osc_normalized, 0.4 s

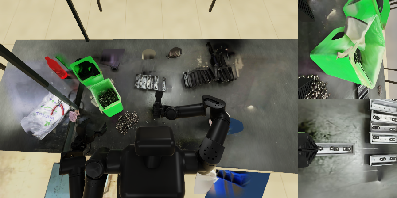R 390 -72 31, 37 -5 -93, -13 -99 0, 0. L 268 343 137, 79 -22 -58, -28 -96 -1, 108. Camera 0 27 1201, 37 -2 -93, -2 -100 2

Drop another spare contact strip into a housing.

[0.010, 0.002, 0.183, -0.001, -0.003, 0.004, 1.00, 0.000, 0.000, 0.000, 0.000, 0.000, 0.000, -1.00]
